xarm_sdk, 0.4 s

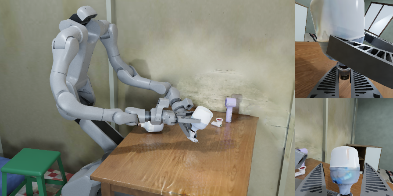R 647 -56 186, 91 41 -6, 41 -91 9, 119. L 632 -79 90, 54 -77 -35, -66 -64 40, 35. Camera 961 -1668 885, -32 88 -34, 94 34 0
right.set_servo_cartesian([646.7, -56.4, 186.2, 123.8, -84.1, 80.6])
right.set_gripper_position(843)
left.set_servo_cartesian([632.4, -78.9, 89.5, 131.3, -58.1, -1.6])
left.set_gripper_position(250)

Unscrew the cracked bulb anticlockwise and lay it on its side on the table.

right.set_servo_cartesian([597.1, -86.9, 187.7, 152.8, -84.7, 51.4])
right.set_gripper_position(850)
left.set_servo_cartesian([632.2, -78.9, 89.3, 131.2, -58.0, -1.6])
left.set_gripper_position(0)
